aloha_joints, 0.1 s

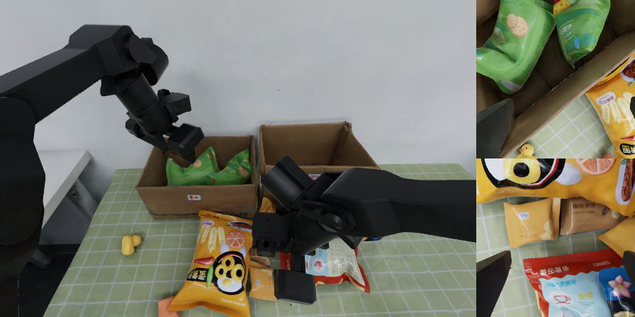R joints 43 105 65 -34 -4 -40, 275 -32 123, 17 24 -96, 98 -14 14, 86. L joints -9 128 128 -81 12 25, 452 187 238, 12 -23 -96, -59 -80 12, 86. Camera 77 47 570, 73 1 -68, -1 -100 -2
[-0.163, 2.241, 2.240, -1.414, 0.215, 0.445, 1.00, 0.742, 1.834, 1.142, -0.591, -0.065, -0.693, 0.99]

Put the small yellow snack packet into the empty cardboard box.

[-0.163, 2.241, 2.240, -1.413, 0.215, 0.445, 1.00, 0.827, 1.899, 1.122, -0.564, -0.070, -0.763, 0.99]
